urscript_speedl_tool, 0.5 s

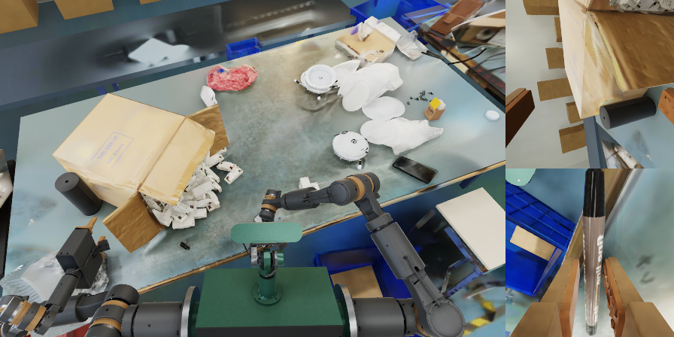R 56 1199 470, 11 99 9, -68 1 73, 13. L -484 848 364, -1 35 94, -1 94 -35, 72. Camera 1216, -2 82 57, 100 2 0

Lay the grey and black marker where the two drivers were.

speedl(in_tool([-0.002, -0.001, -0.014, 0.00, 0.00, -0.01]), a=5) # right
rq_move(241) # right
speedl(in_tool([0.000, 0.000, 0.000, 0.00, 0.00, 0.00]), a=5) # left
rq_move(0) # left
